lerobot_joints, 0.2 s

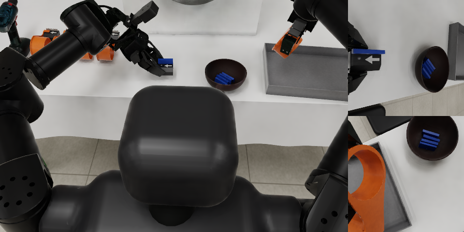R joints -116 -33 114 -56 -30 49 91, 587 -319 127, 3 18 -98, 87 -49 -7, 75. L joints -88 34 -81 -70 44 30 -66, 587 72 42, 2 -69 -72, -100 -2 0, 38. Camera -216 -22 685, 68 5 -74, 5 -100 -2
{"right_j1.pos": -116.1, "right_j2.pos": -32.7, "right_j3.pos": 114.1, "right_j4.pos": -56.2, "right_j5.pos": -30.4, "right_j6.pos": 48.6, "right_j7.pos": 90.6, "right_grip.pos": 73, "left_j1.pos": -87.9, "left_j2.pos": 33.8, "left_j3.pos": -81.2, "left_j4.pos": -69.6, "left_j5.pos": 43.7, "left_j6.pos": 30.5, "left_j7.pos": -66.1, "left_grip.pos": 37}

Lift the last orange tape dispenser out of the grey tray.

{"right_j1.pos": -116.2, "right_j2.pos": -31.8, "right_j3.pos": 110.5, "right_j4.pos": -58.9, "right_j5.pos": -34.4, "right_j6.pos": 56.8, "right_j7.pos": 87.1, "right_grip.pos": 33, "left_j1.pos": -87.7, "left_j2.pos": 30.3, "left_j3.pos": -82.4, "left_j4.pos": -62.4, "left_j5.pos": 40.7, "left_j6.pos": 20.5, "left_j7.pos": -74.9, "left_grip.pos": 0}
